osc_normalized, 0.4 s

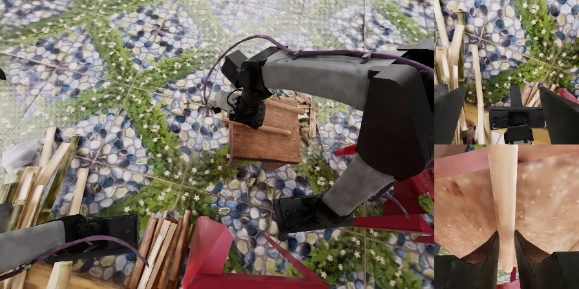R 284 -171 275, -5 -3 -100, 95 -30 -4, 17. L 280 358 572, 48 1 -88, 0 -100 -1, 87. Camera 55 4 811, 30 -8 -95, -10 -99 5

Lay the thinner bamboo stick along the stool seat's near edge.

[-0.425, -0.131, 0.002, -0.004, -0.007, 0.118, 0.71, 0.000, 0.000, 0.000, 0.000, 0.000, 0.000, -1.00]
